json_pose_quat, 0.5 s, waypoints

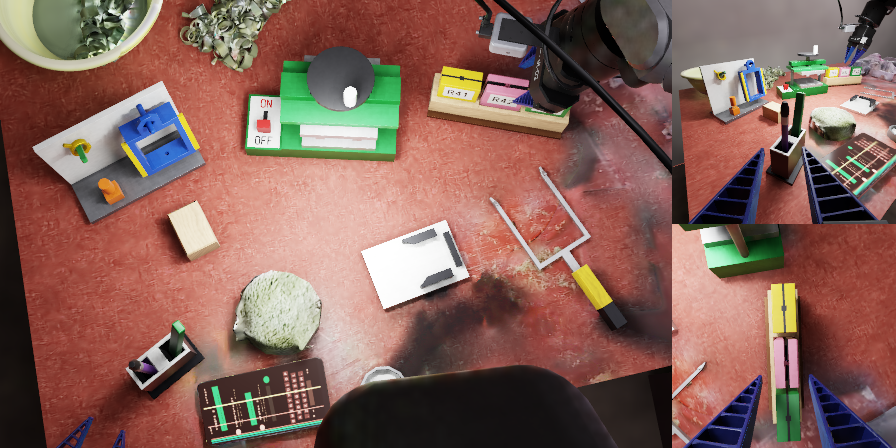R 530 -255 106, 15 34 -93, 95 -32 3, 49. L 155 304 122, 88 -48 -6, -48 -88 2, 40. Camera 133 36 1120, 23 -3 -97, -12 -99 0
{"right": {"position": [0.530, -0.255, 0.106], "rotation": [0.098, -0.795, -0.576, -0.163], "gripper": 0.049}, "left": {"position": [0.155, 0.304, 0.122], "rotation": [0.177, 0.708, -0.171, 0.662], "gripper": 0.040}}

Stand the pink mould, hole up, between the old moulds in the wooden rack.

{"right": {"position": [0.523, -0.269, 0.149], "rotation": [0.098, -0.792, -0.580, -0.163], "gripper": 0.050}}
